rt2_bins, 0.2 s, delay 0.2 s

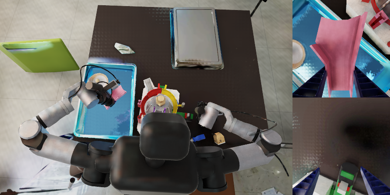R 323 -286 121, 33 -14 -93, -94 -16 -31, 79. L 363 247 224, 31 -30 -90, -74 -67 -3, 48. Camera -47 22 1341, 35 2 -94, 4 -100 -1

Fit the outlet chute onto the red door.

0 109 117 123 109 117 131 56 129 114 135 130 132 103 244
